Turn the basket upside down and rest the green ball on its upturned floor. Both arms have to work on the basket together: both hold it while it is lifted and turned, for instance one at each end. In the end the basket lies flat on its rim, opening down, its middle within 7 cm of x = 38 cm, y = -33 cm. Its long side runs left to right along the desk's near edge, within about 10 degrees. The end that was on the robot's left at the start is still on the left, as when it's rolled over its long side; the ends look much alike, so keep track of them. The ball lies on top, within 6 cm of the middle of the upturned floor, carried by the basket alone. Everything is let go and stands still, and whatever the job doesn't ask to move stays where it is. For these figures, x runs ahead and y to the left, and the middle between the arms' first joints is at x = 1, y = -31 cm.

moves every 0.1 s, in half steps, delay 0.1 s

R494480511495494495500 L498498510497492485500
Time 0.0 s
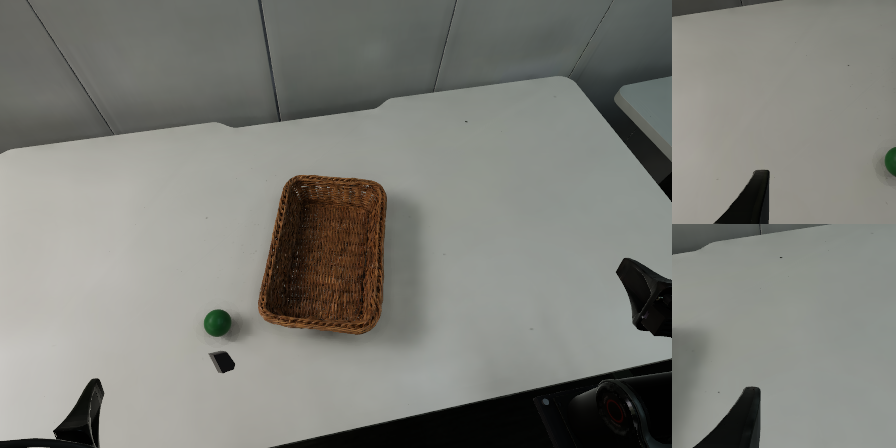C558 R594595293498548588600507498101 L436597262485552584599512510101

R488462522490488490500 L496498522493484472500
R481446537486484485491 L494496531491478462491
R478442545485482483491 L493490537493474458491
R476446553485480481491 L495488540496472457491
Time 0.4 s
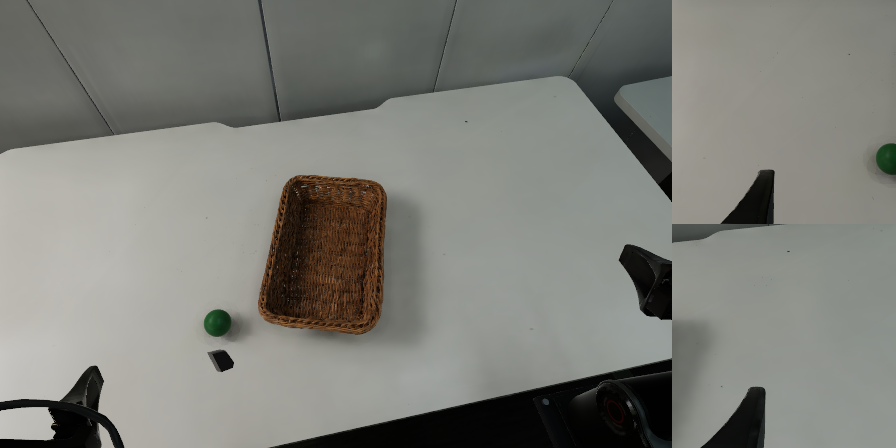C558 R592590296496554584600503504095 L435599264485558580598500518095

R477446559487480483495 L495490540496472457495
R474452566489480484493 L494492542494472456493
R471454572489478484495 L494494544493470458495
R464460577491474484493 L498498544493472460493
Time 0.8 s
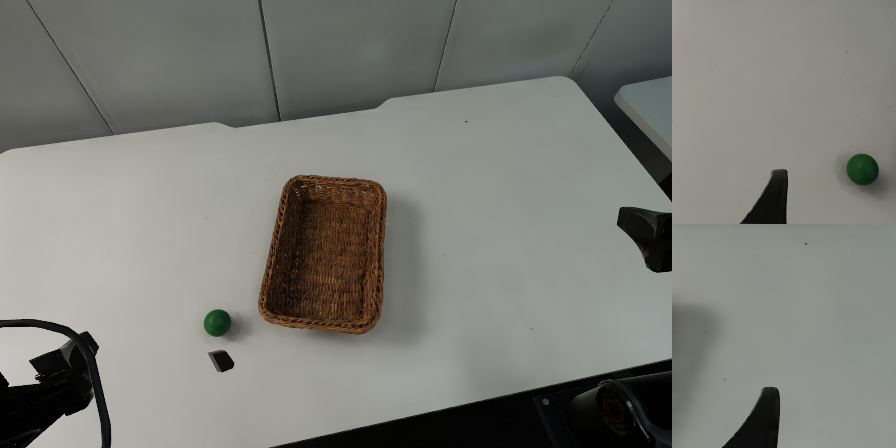C558 R588583305492562578599495515085 L434599270488566574592478534085

R459464580490472486495 L502500545492476464495
R468472563494478489500 L507498538495484471500
R468478565494478489494 L514498537495486471494
R463482569494476489494 L517500540493486470494
